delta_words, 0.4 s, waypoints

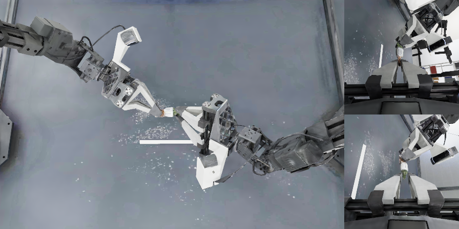R 21 688 213, -81 30 51, -2 -87 49, 13. L -48 690 219, 81 29 -52, 1 -88 -47, 5. Camera 788, -1 96 29, 100 1 0

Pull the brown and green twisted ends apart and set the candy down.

R right 1 down 2 tipaway 0 close 13 L right 0 tipaway 0 close 5
